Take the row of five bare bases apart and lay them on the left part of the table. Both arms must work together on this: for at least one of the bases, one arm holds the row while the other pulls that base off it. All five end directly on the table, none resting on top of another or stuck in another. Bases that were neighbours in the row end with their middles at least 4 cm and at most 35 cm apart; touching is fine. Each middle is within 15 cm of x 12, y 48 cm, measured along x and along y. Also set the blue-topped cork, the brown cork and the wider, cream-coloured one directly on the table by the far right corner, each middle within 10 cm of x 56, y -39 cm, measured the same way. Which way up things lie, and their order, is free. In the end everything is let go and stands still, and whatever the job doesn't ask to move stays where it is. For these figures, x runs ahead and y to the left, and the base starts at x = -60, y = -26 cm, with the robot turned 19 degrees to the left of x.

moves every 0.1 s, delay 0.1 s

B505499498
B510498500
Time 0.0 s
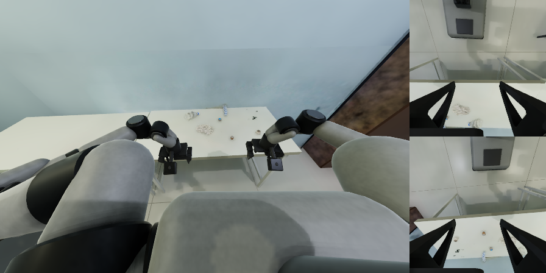C546 R561614324499600503400499503089e620558262 L470617321503600497400502496089e410558261

B514497501
B518496501
B518496501
B519495501
B519495501
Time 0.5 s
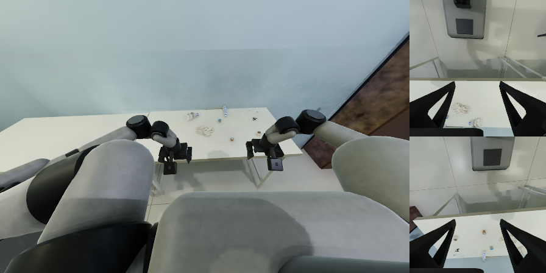C546 R560614324499600503400499503089e619558262 L468617320503600497400502495089e409558260

B519495501
B519495500
B519495500
B518495501
B518495501
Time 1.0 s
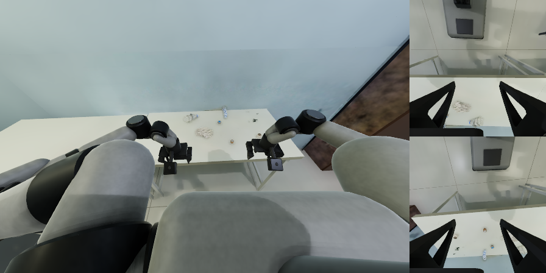C546 R558612324499600503400499503089e617556261 L467615320503600497400502496089e408557260

B518495501
B519495501
B519495501
B519495501
B519495501
